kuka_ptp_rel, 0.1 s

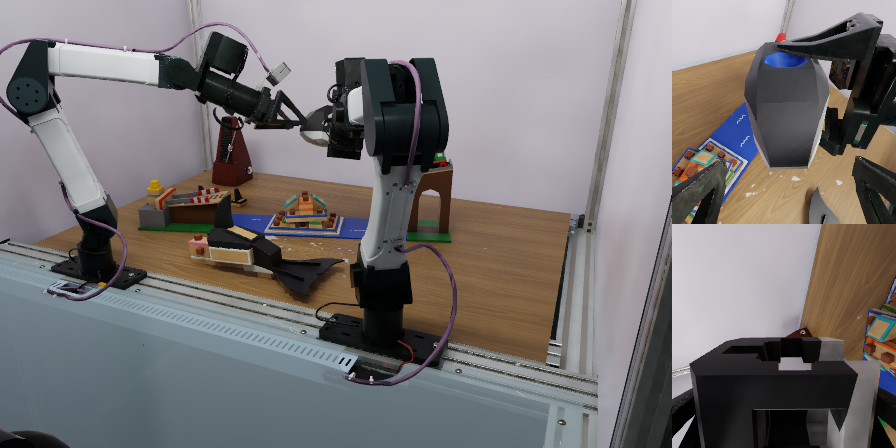R joints 34 68 49 1 3 98, 338 -88 261, 82 48 -31, -33 -5 -94, 82. L joints -47 73 65 -17 4 -15, 272 -6 280, 55 -72 -43, -68 -68 27, 82. Camera -722 -550 503, 85 38 -37, 41 -91 0

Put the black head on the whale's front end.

R: PTP_REL {A1 0.00, A2 0.00, A3 0.02, A4 -0.06, A5 0.01, A6 0.00}
R: GRIP(68.9)
L: GRIP(80.9)
